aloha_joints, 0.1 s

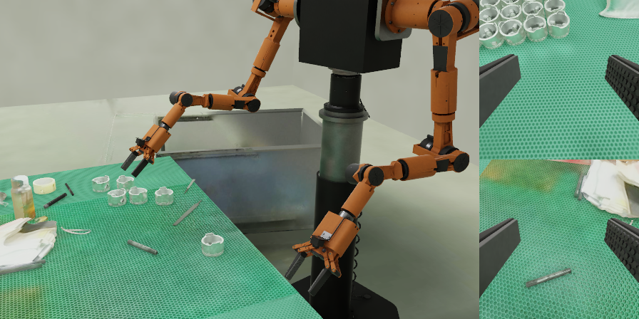R joints 111 -77 -86 -78 17 53 -8, 615 -394 285, 74 1 -67, 0 -100 -2, 73. L joints -80 -88 105 -101 16 45 -21, 560 392 235, 75 0 -67, -1 -100 -1, 72. Torso joints 198. Base. Camera 1273 1106 913, -57 -75 -34, -80 60 0
[-1.403, -1.539, 1.825, -1.758, 0.288, 0.781, -0.358, 0.99, 1.943, -1.352, -1.493, -1.366, 0.300, 0.926, -0.138, 1.00, 0.198, 0.000, 0.000, 0.000]

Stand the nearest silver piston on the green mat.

[-1.403, -1.539, 1.825, -1.758, 0.288, 0.781, -0.358, 0.99, 1.943, -1.352, -1.493, -1.366, 0.300, 0.926, -0.138, 1.00, 0.184, 0.000, 0.000, 0.000]
